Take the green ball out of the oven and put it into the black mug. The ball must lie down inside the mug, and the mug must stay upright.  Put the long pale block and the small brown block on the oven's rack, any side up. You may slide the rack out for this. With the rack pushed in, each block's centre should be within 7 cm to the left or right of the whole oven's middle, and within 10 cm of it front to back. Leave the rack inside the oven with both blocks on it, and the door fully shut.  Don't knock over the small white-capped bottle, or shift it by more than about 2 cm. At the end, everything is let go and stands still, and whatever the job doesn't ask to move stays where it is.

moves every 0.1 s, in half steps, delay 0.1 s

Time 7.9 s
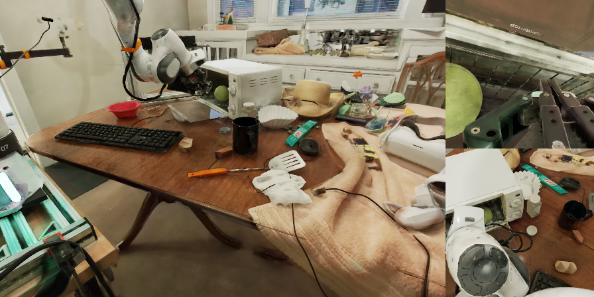C528 R480568514538577552419500559000e410451416

R421558426473500520500
R423558425473500520500
R423558423473502520500
R430558427475502519500
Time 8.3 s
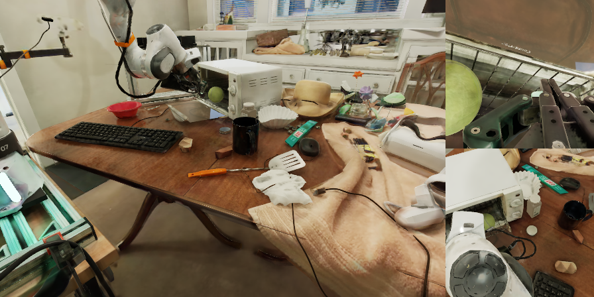C528 R475568511535580548419501558000e407447414

R433558428475502519500
R438558430477502519500
R440558432477500519500
R440558432477500519500
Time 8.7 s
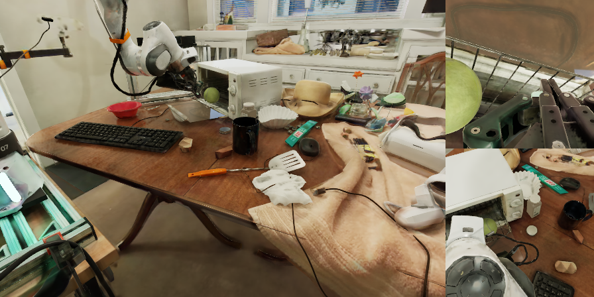C528 R472568509534582546419500559000e405444413

R446558434478502516500
R446558434478502516500
R446558434478502516500
R448558435478502516500
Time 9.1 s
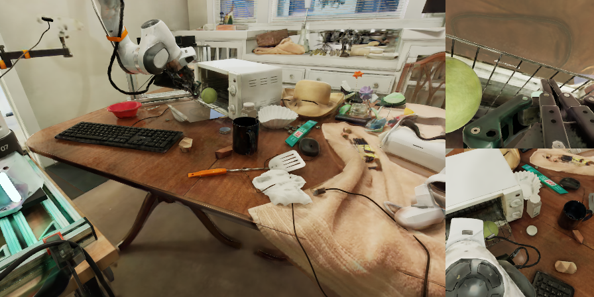C528 R469568507532584544419500558000e403443413

R453558438480502515500
R456558441482502515500
R459558442482502515500
R461558443482502515500
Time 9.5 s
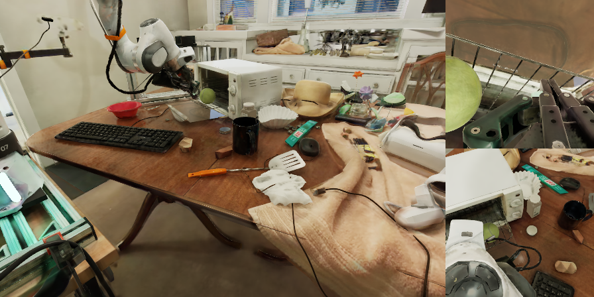C528 R468568507531585543419500559000e402441412

R461558443482502515500
R461558443483500512500
R461558443483500512500
R461558443483500512500
R478532467490500508500
R494506494499500503500
R496498495
R497488497497502503500
R490458489489506510500
R483430481479510518500
R476404468472514524540
R471384459471514527540
R483398445476512523540
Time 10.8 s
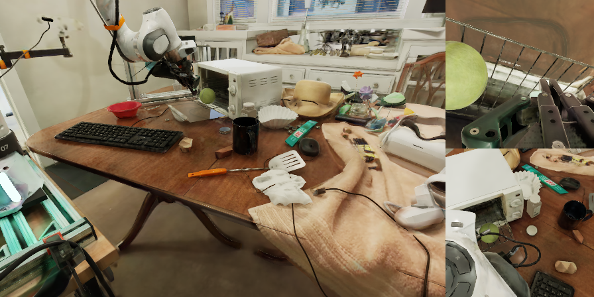C528 R468561506528590534422501562007e398438410

R496422434479510520540
R521458419486506513540
R537482411489504510540
R541496410493500509540
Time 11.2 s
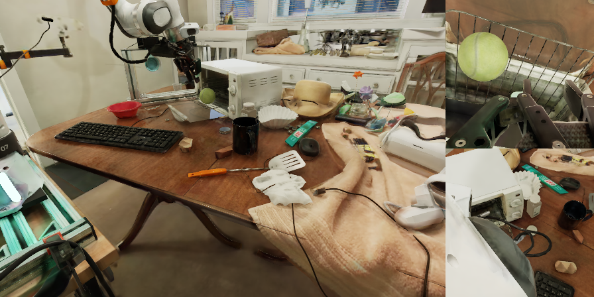C528 R470549499523594525425501567042e395431403

R539506410494498508538
R535508416496496508529
R521514438498494507521
R508522457498494507512
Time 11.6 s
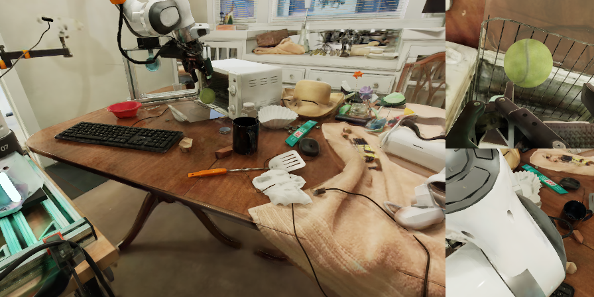C528 R481551488523595522427502568081e399431400

R497534480500494506500
R494544494500494506500
R494550502501494504500
R496540501501494504500
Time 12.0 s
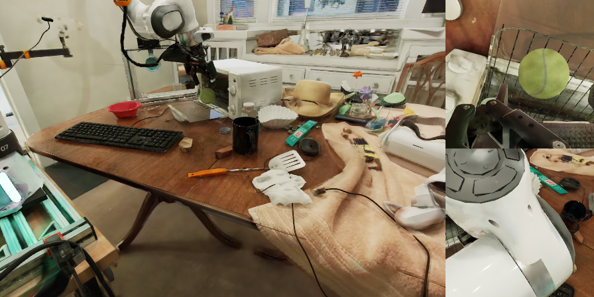C528 R482556485522595522427501568084e401432401

R501534504501494504500
R504526505501494504500
R504520507
R504520507
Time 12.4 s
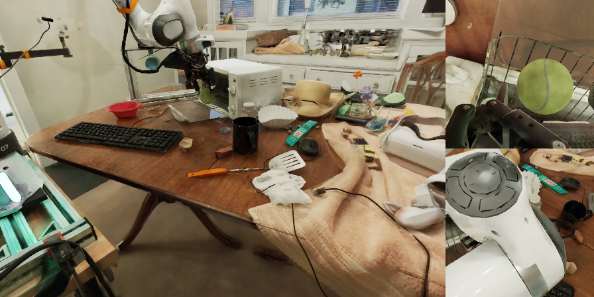C528 R482560486521595521426502567084e402434403

R503520508
R503522508
R503522508
R502516506
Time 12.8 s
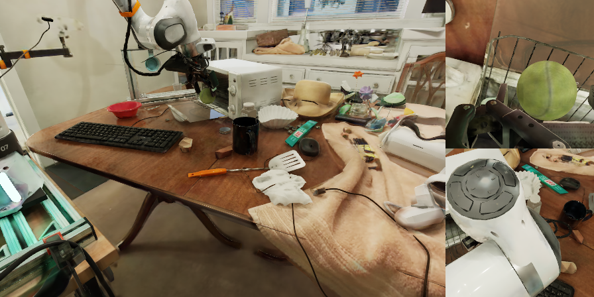C528 R483563486521595521426502567084e403436405

R501510504
R501504504
hold
hold
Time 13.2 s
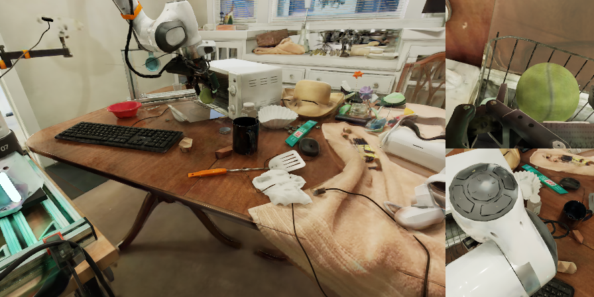C528 R483564487521595522425501567084e404437405

hold
hold
R496502499
R496500499
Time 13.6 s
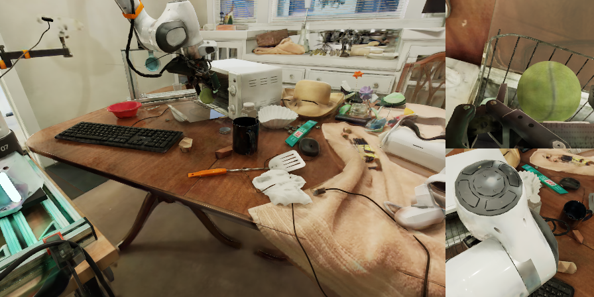C528 R483564487520595523425500566084e405437405

hold
hold
hold
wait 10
R499500498500502500460
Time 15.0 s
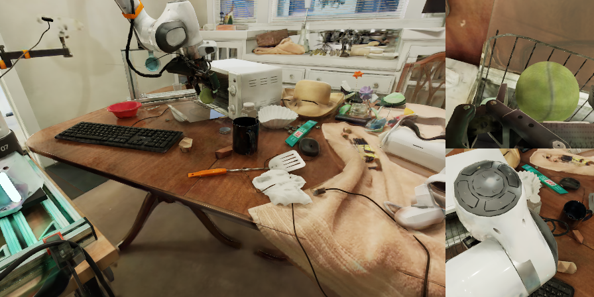C528 R483564487520595523425500566084e405437405

R499500498500502500460
R499500498500502500460
R497500499500502500460
R497500499500502500460
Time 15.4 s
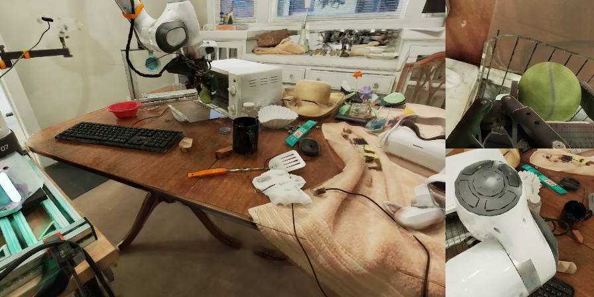C528 R483564487520595523425500566056e405437405

R497500499500500500460
R497500499500500500460
R497500499500500500460
hold
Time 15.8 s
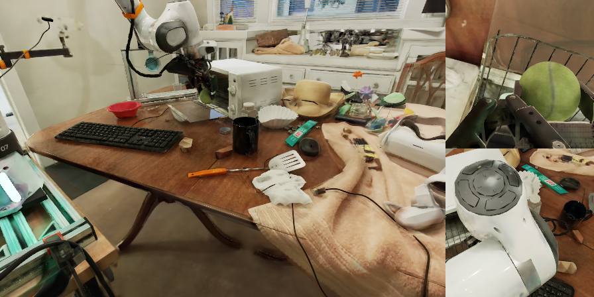C528 R483564487520595523425500566056e404436404

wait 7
R490460489
R482418479
R484404465500502500490
R489398455499502503490
R507420434495504504490
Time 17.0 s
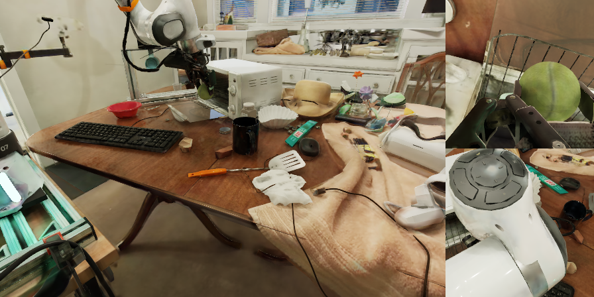C528 R481556485519595523426499567056e402432400

R524446418493504504490
R540470408491506505490
R550484405489506506490
R553490408489504504490
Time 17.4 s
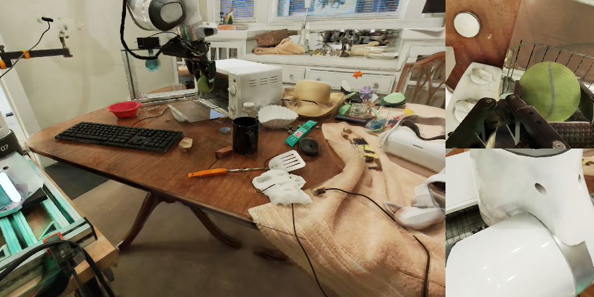C528 R484550473516597519430497571056e400427393

R556490411489502504490
R557488413489502506490
R555486413491500505490
R559484414491500505490
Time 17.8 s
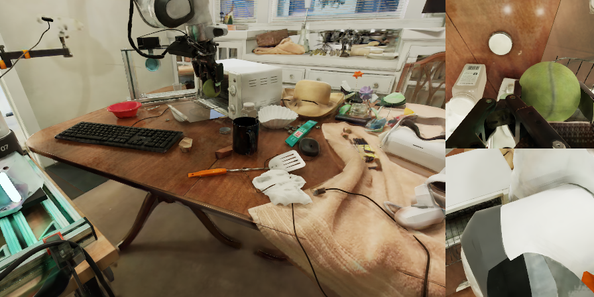C528 R491551459512598514434498575056e402426390

R559482414491502505490
R560482416491502505490
R563482419491502505490
R565482418491502505490
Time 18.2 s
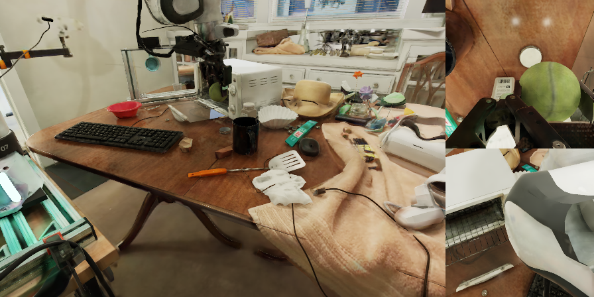C528 R497551446509599510438498578056e404426387

R566484420491502505490
R569484419489502506490
R569486419489502506490
R571490425489500506490
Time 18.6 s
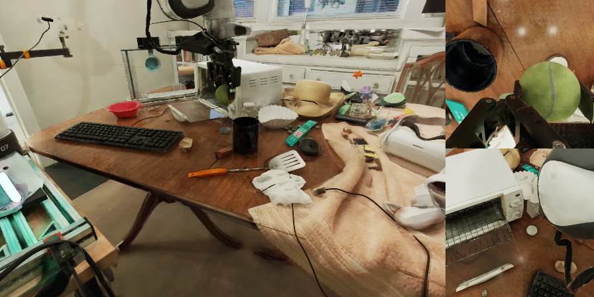C528 R502549433504600507442497581056e406426385

R563494444491498503490
R560498452491498503490
R556500460492496501490
R555500462492496501490
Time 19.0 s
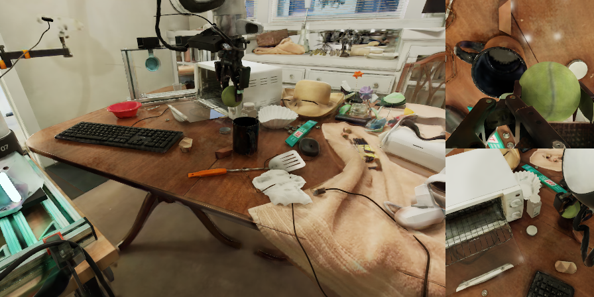C528 R507549426502600505444497583056e408426384

R551498463492496501490
R548498467492496501490
R547496471494496500490
R544496474494496500490
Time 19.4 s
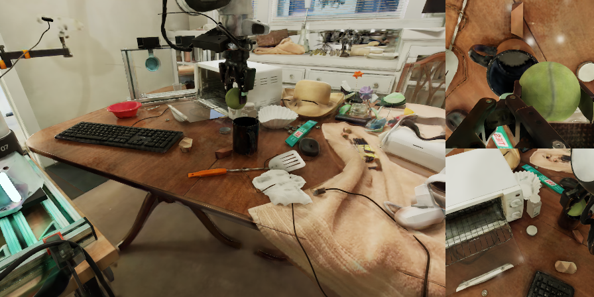C528 R509549421500600503446497584056e410427384

R545498476494496500490
R543498477494494500490
R543498477494494500490
R540498482493494498490
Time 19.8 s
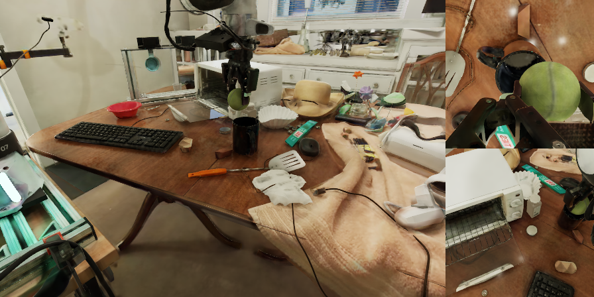C528 R511549418499600502446498584056e411428384

R537498485495494498490
R535496490495494498490
R533496491495494498490
R533496491495494498490
R533496491495494498490
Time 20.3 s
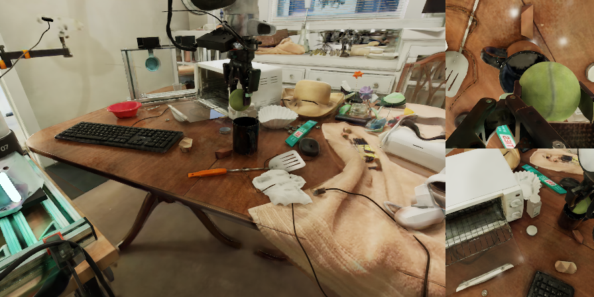C528 R512549418499600502447498584056e412428384

R529498492495494498490
R521500495
R510502499
R503500503
